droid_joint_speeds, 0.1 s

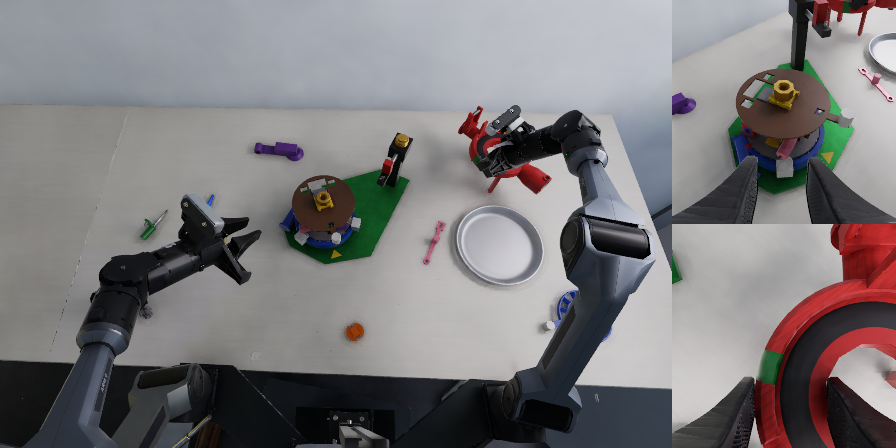R joints -16 129 -105 29 59 -65, 516 -302 107, 31 35 -88, 68 -73 -5, 40. L joints 11 61 -28 -72 48 101, 261 196 231, 63 -59 -51, -69 -72 -2, 27. Camera -17 24 871, 42 2 -91, 5 -100 0

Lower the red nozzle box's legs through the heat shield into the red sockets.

[-0.01, 0.01, -0.06, 0.03, 0.04, -0.02, 0.71, 0.00, 0.00, 0.00, 0.00, 0.00, 0.00, 0.73]
